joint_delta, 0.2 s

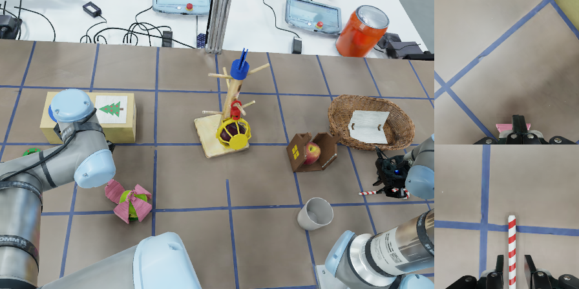R joints 47 -90 139 -139 -89 -137, 353 -516 51, 0 0 -100, 100 7 0, 25. L joints -68 -84 -132 -53 90 -29, 396 388 117, 0 0 -100, 78 -62 0, 1. Camera 1 199 954, 49 -16 -86, -8 -99 14

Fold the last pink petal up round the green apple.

R500500500500500500501 L479526480492502480499
